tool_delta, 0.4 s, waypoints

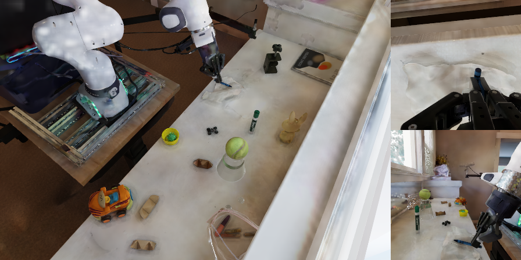R 92 700 740, 34 89 -31, 67 1 75, 6. Camera 745, 0 82 57, 100 0 0

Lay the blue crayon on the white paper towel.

R498504499500500500494
